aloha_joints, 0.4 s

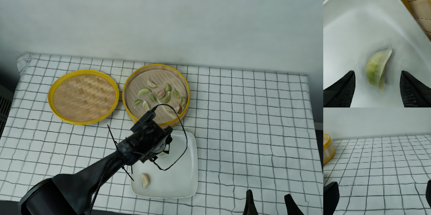R joints -1 -1 4 -1 17 4, 180 -288 155, 96 1 -26, 0 -100 -6, 99. L joints -40 116 -83 -1 55 -92, 310 31 48, 4 -3 -100, 78 -62 5, 48. Camera 169 0 773, 38 4 -93, 9 -100 -1
[-0.697, 2.029, -1.446, -0.019, 0.962, -1.604, 0.48, -0.025, -0.014, 0.062, -0.017, 0.290, 0.077, 1.00]

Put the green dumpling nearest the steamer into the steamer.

[-0.697, 2.071, -1.436, -0.026, 0.929, -1.607, 0.49, -0.025, -0.014, 0.062, -0.017, 0.290, 0.077, 1.00]
